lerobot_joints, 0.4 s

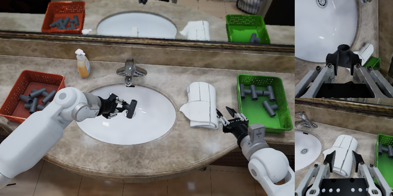R joints -57 36 12 110 51 -25 9, 580 -256 180, 87 27 -42, 31 -95 3, 41. L joints 20 -44 14 -98 -152 -2 -59, 585 117 148, 51 -42 -75, 68 -35 65, 22. Camera 63 -14 1001, 55 5 -83, 8 -100 0
{"right_j1.pos": -57.5, "right_j2.pos": 36.3, "right_j3.pos": 11.8, "right_j4.pos": 110.0, "right_j5.pos": 50.6, "right_j6.pos": -24.6, "right_j7.pos": 8.7, "right_grip.pos": 40, "left_j1.pos": 19.9, "left_j2.pos": -43.8, "left_j3.pos": 14.1, "left_j4.pos": -98.3, "left_j5.pos": -151.9, "left_j6.pos": -1.6, "left_j7.pos": -58.7, "left_grip.pos": 22}

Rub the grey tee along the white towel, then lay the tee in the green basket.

{"right_j1.pos": -65.6, "right_j2.pos": 47.4, "right_j3.pos": 7.6, "right_j4.pos": 118.6, "right_j5.pos": 46.5, "right_j6.pos": -14.9, "right_j7.pos": 17.9, "right_grip.pos": 39, "left_j1.pos": 23.2, "left_j2.pos": -59.6, "left_j3.pos": 13.7, "left_j4.pos": -97.2, "left_j5.pos": -147.7, "left_j6.pos": -13.4, "left_j7.pos": -56.9, "left_grip.pos": 0}
